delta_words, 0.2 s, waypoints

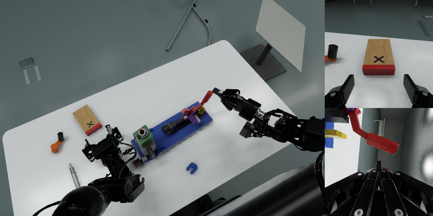R 204 707 424, -78 9 62, -11 -99 1, 0. L -260 813 291, -56 43 71, 79 0 62, 87. Camera 847, 0 89 45, 100 0 0

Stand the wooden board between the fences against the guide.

R right 0 L left 4 down 4 away 6 tipaway 0 open 1
